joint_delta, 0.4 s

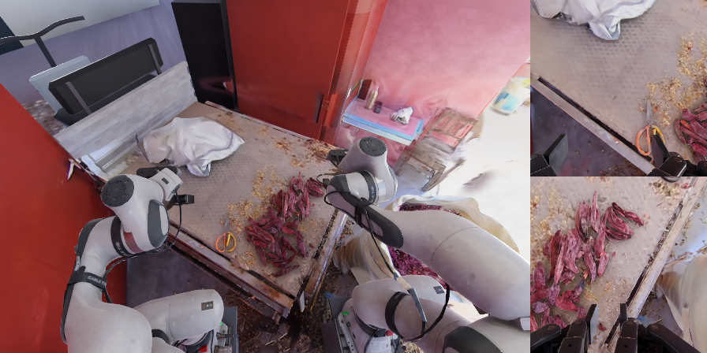R joints 4 -38 7 -153 2 132 13, 409 -245 338, 29 -1 -96, -9 -100 -2, 28. L joints 8 -63 3 -163 -2 128 10, 354 360 401, 49 0 -87, 0 -100 0, 89. Camera -114 67 1093, 63 -4 -78, -7 -100 -1

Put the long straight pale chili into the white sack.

R501751591663500480646501
